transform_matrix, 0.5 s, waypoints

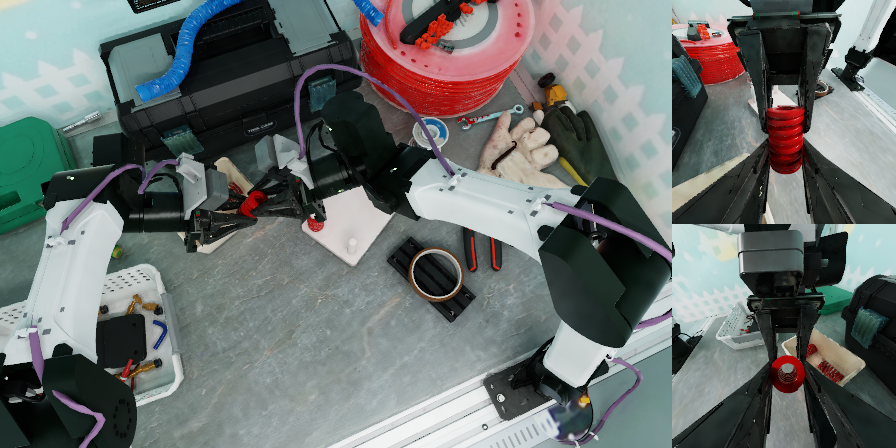R 400 23 166, 14 95 -29, 98 -18 -12, 30. L 401 43 143, -22 -89 -39, -98 19 11, 30. Camera 142 11 753, 29 -13 -95, -39 -92 0
right matrix: 0.169 0.975 0.142 0.400 0.265 -0.184 0.947 0.023 0.949 -0.122 -0.289 0.166; gripper: 0.030
left matrix: 0.026 -0.975 -0.219 0.401 -0.408 0.190 -0.893 0.043 0.913 0.113 -0.393 0.143; gripper: 0.030

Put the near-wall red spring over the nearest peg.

right matrix: 0.169 0.975 0.143 0.400 0.266 -0.185 0.946 0.022 0.949 -0.122 -0.291 0.167; gripper: 0.000
left matrix: 0.027 -0.975 -0.220 0.401 -0.392 0.192 -0.900 0.042 0.919 0.110 -0.377 0.146; gripper: 0.042
